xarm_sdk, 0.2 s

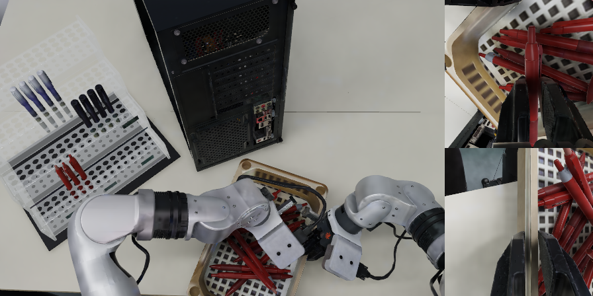R 213 -76 76, -33 56 -76, 29 82 49, 9. L 265 -16 108, 18 -24 -95, -55 78 -30, 9. Camera 20 3 868, 45 8 -89, 5 -100 -7
right.set_servo_cartesian([212.6, -75.7, 76.0, 147.3, -25.7, 176.3])
right.set_gripper_position(90)
left.set_servo_cartesian([264.5, -15.9, 108.2, -162.5, 0.5, -144.6])
left.set_gripper_position(97)

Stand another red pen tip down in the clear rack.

right.set_servo_cartesian([212.7, -76.0, 75.8, 147.3, -25.7, 176.3])
right.set_gripper_position(0)
left.set_servo_cartesian([263.4, -18.6, 112.0, -162.1, 0.1, -144.9])
left.set_gripper_position(0)
